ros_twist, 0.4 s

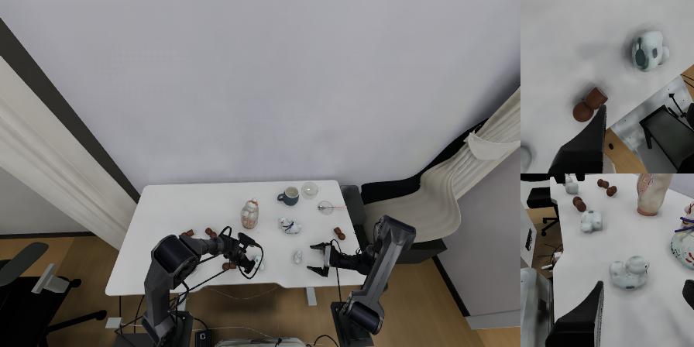R 245 -242 64, 30 84 -45, 94 -33 2, 88. L 221 71 106, -1 -17 -99, -59 -79 14, 88. Camera -54 11 1057, 63 -3 -78, -5 -100 1

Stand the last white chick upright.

right_twist: {linear: {x: 0.000, y: 0.000, z: 0.000}, angular: {x: 0.00, y: 0.00, z: 0.00}}
right_gripper: {position: 0.088}
left_twist: {linear: {x: 0.001, y: -0.049, z: -0.001}, angular: {x: 0.18, y: -0.01, z: -0.68}}
left_gripper: {position: 0.088}
